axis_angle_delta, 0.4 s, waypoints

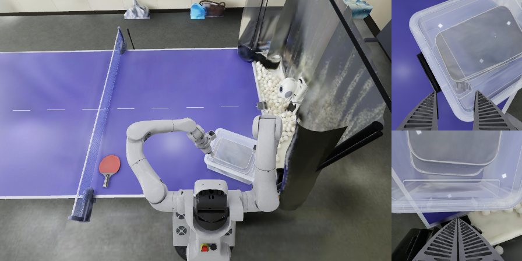R 314 -421 199, -3 -26 -97, 93 -37 8, 0. L 384 -25 212, 6 -25 -97, -77 -63 11, 73. Camera -145 45 1517, 47 1 -88, 0 -100 -2

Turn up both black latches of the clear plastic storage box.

right position: 0.4 -0.1 1.2; rotation: 0.28 0.94 -0.21 6.4; gripper: 2.8
left position: 2.3 0.8 0.5; rotation: -0.17 -0.44 -0.88 15.5; gripper: 5.5
